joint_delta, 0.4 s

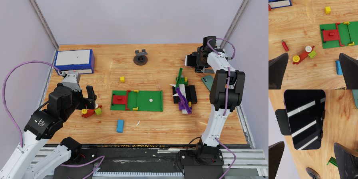R joints -6 117 93 -33 12 92, 524 -353 105, 51 -26 -82, -83 12 -55, 90. L joints -31 34 51 -45 -17 -14, 206 233 257, 87 -18 -46, -16 -98 7, 90. Camera -196 -4 958, 52 2 -85, 1 -100 -2

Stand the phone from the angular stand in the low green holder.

R499482460549527496501
